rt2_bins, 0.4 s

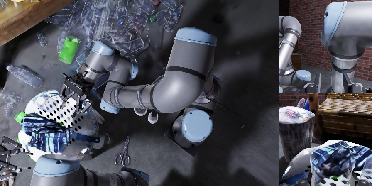R 440 22 529, 0 86 -50, 100 0 0, 57. L 372 215 789, -84 -53 8, -53 85 5, 40. Camera 91 15 1844, 12 -17 -98, -80 -60 0

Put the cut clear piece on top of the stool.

0 128 128 96 128 128 128 209 128 128 128 128 128 128 137
